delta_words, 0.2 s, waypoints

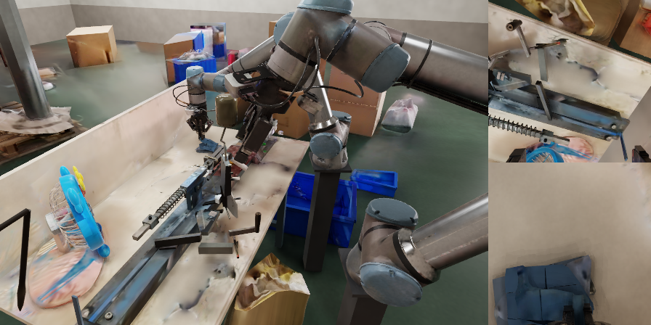R -199 655 1337, 3 100 -2, -94 4 34, 9. L -9 303 558, -47 88 2, -3 1 -100, 87. Camera 717, 0 51 86, 100 -1 0

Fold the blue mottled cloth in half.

R left 3 down 10 away 1 tipaway 1 tipleft 2 open 17 L open 1
